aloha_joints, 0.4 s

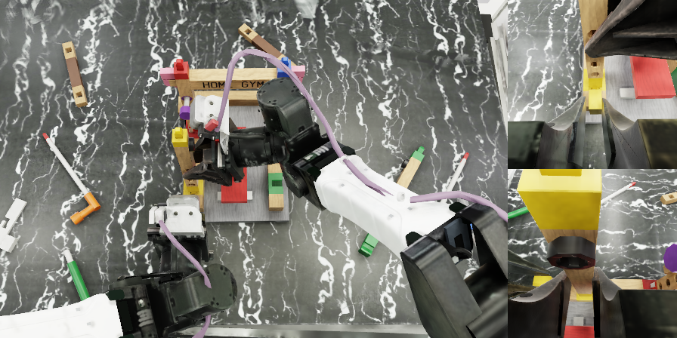R joints 36 109 65 16 -56 -22, 303 75 141, -8 96 -26, 100 7 -3, 20. L joints -69 87 34 11 -67 -40, 241 73 103, 96 6 -26, 6 -100 0, 13. Camera 61 -27 803, 34 0 -94, 4 -100 2
[-1.213, 1.517, 0.586, 0.198, -1.177, -0.701, 0.14, 0.634, 1.906, 1.133, 0.283, -0.974, -0.381, 0.22]

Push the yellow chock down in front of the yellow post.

[-1.177, 1.553, 0.559, 0.333, -1.152, -0.629, 0.00, 0.634, 1.906, 1.127, 0.298, -0.960, -0.397, 0.08]
